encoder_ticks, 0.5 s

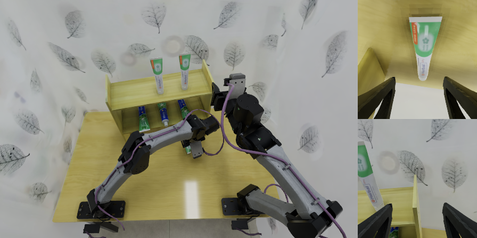R joints 30 55 65 -11 20 4, 318 -193 445, 99 17 -3, 17 -98 -6, 59. L joints -60 139 126 -71 -25 100, 308 -85 89, 41 12 -90, -35 94 -4, 59. Camera -183 -42 959, 57 1 -82, -2 -100 -2
2391,2677,2782,1925,2281,2093,59,1361,3629,3486,1240,1764,3190,59

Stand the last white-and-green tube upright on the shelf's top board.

2391,2677,2782,1925,2281,2093,60,1361,3632,3481,1221,1758,3191,60
